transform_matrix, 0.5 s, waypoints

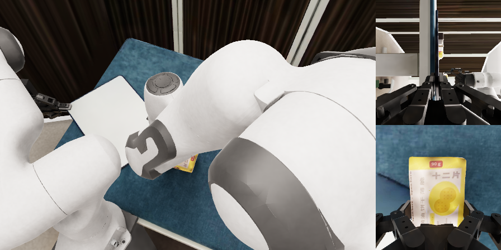R 257 145 50, -1 -1 -100, -100 -6 1, 77. L 305 545 5, 30 -95 0, 0 0 100, 6. Camera -74 -31 874, 46 17 -87, 35 -94 0
right matrix: 0.059 -0.998 -0.012 0.257 -0.998 -0.058 -0.008 0.145 0.007 0.012 -1.000 0.050; gripper: 0.077
left matrix: 0.953 0.001 0.303 0.305 0.303 -0.001 -0.953 0.545 0.000 1.000 -0.001 0.005; gripper: 0.006

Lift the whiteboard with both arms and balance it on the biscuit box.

right matrix: 0.007 -1.000 0.000 0.219 -1.000 -0.007 -0.004 0.124 0.004 0.000 -1.000 0.048; gripper: 0.037
left matrix: 0.952 0.000 0.305 0.305 0.305 -0.001 -0.952 0.545 0.000 1.000 -0.001 0.005; gripper: 0.000
